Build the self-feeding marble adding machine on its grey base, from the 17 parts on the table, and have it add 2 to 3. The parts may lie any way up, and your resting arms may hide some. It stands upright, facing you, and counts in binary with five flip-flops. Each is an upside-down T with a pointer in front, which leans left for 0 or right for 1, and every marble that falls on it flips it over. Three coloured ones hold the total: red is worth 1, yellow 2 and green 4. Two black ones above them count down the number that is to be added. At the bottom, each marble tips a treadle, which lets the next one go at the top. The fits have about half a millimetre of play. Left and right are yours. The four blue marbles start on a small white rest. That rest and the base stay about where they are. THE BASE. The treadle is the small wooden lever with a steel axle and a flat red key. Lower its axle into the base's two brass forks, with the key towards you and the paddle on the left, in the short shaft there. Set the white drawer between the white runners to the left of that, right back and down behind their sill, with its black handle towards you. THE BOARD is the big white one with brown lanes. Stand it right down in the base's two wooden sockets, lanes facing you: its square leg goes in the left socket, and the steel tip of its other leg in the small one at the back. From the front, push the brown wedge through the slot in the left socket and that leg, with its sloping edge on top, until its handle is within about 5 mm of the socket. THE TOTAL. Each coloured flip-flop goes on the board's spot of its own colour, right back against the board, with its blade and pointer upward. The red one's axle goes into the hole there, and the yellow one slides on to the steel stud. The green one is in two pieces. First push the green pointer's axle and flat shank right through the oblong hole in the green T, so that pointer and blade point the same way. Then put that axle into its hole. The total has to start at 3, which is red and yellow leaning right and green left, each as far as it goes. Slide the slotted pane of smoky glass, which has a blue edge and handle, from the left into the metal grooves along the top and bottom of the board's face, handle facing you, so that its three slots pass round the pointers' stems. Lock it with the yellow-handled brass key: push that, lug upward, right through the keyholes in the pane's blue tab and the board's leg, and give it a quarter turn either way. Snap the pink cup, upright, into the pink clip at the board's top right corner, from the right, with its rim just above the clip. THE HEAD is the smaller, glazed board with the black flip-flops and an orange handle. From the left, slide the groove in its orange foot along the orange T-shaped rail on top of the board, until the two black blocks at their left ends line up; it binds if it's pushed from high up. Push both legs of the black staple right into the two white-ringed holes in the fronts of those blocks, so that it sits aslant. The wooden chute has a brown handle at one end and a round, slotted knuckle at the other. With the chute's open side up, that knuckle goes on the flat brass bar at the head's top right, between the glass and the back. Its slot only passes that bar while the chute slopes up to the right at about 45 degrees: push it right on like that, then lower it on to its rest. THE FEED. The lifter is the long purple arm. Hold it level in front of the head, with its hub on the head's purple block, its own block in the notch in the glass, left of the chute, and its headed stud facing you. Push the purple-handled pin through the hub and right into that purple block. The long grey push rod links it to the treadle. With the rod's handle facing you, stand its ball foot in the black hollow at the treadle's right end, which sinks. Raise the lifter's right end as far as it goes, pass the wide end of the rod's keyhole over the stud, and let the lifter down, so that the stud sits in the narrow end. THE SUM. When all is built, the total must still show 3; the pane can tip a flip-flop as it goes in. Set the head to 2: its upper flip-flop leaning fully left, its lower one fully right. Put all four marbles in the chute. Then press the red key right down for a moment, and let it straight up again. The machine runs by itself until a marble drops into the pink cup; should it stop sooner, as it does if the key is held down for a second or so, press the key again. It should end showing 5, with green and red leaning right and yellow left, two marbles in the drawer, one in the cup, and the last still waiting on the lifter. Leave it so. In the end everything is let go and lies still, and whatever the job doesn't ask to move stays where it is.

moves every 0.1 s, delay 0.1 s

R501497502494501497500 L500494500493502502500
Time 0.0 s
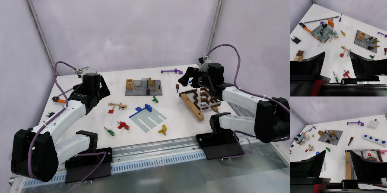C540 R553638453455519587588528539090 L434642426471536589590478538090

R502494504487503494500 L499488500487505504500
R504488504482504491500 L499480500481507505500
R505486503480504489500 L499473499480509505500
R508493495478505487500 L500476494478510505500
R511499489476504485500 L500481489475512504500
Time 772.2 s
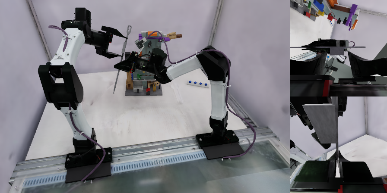C540 R462608439404475512502539592004 L470587444567546558527412539077

L486496495
L487498496
L488498496
L491497495
L492496495
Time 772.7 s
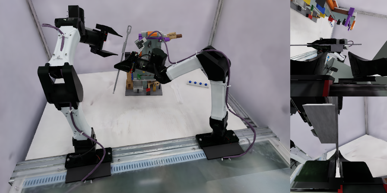C540 R462608439404475512502539592004 L466585443567546558527412538077

L492497496
L492497496
L494499498
L496501500
L498502501
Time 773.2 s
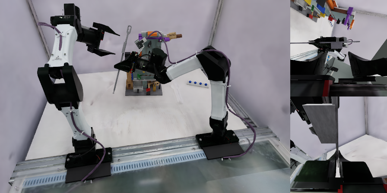C540 R462608439404475512502539592004 L464583441567546558528412538077

L499502502
L498501502
L498501502
hold
hold
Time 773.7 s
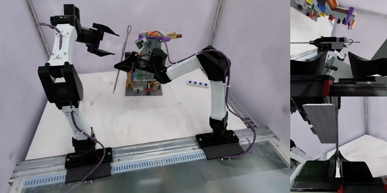C540 R462608439404475512502539592004 L463584441568546557527412539077

hold
hold
hold
hold
L505505491502501507500
L510511483504502513500
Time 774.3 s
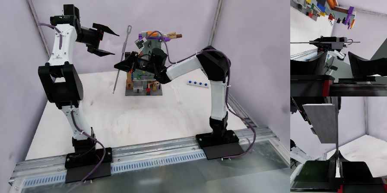C540 R462608439404475512502539592004 L463584441568546557527412539077

L511515477507502519460
L511515472510502522460
L505517473511501524472
L499519477511500525500
L495522481510500525500
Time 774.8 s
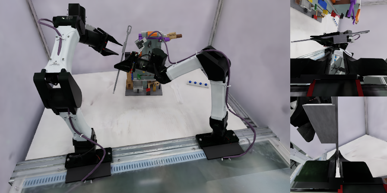C540 R462608439404475512502539592004 L468586433563552558545415527038

L493523482509500526500
L491522483510500526500
L489521482511500526500
L486520484511500526500
L484518486511499526500
